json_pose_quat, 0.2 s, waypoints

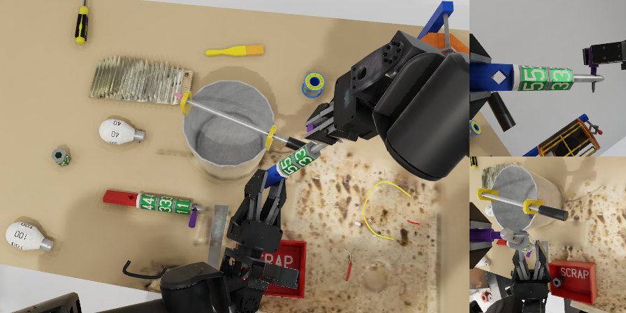R 421 -98 348, -11 45 -89, -99 0 12, 14. L 372 -39 193, 97 -17 18, -5 -84 -54, 30. Camera 159 1 1087, 27 3 -96, 10 -99 0
{"right": {"position": [0.421, -0.098, 0.348], "rotation": [0.120, -0.678, 0.695, 0.206], "gripper": 0.014}, "left": {"position": [0.372, -0.039, 0.193], "rotation": [0.154, -0.594, 0.236, -0.753], "gripper": 0.030}}

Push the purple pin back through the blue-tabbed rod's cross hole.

{"right": {"position": [0.421, -0.100, 0.347], "rotation": [0.119, -0.676, 0.697, 0.206], "gripper": 0.027}, "left": {"position": [0.372, -0.038, 0.194], "rotation": [0.156, -0.595, 0.235, -0.753], "gripper": 0.000}}
